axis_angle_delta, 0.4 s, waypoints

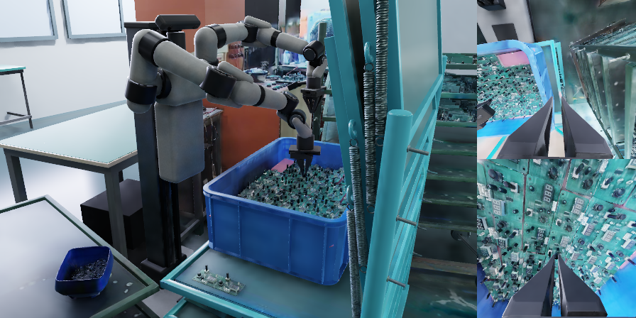R 399 154 167, 4 -1 -100, 93 36 3, 5. L 278 460 313, 1 4 -100, 6 100 4, 14. Camera 916 -975 666, -54 77 -34, 82 57 0

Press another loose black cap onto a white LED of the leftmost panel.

right position: -0.3 -0.2 0.0; rotation: -0.28 0.83 -0.48 1.5; gripper: 0.0
left gripper: 1.4
